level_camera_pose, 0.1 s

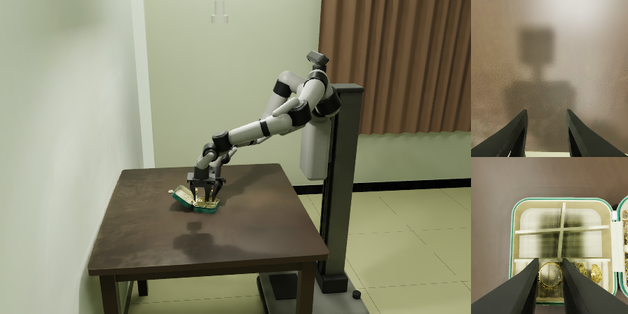R -107 793 1654, -13 84 -53, -97 -1 24, 21. L -132 697 1455, -7 100 3, 100 7 7, 34. Camera 831, 0 34 94, 100 0 0
R473698664487584447403499524021 L467674614493600503600507507034

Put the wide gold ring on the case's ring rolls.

R472698664487584447403499524036 L467674614493600503600507507035
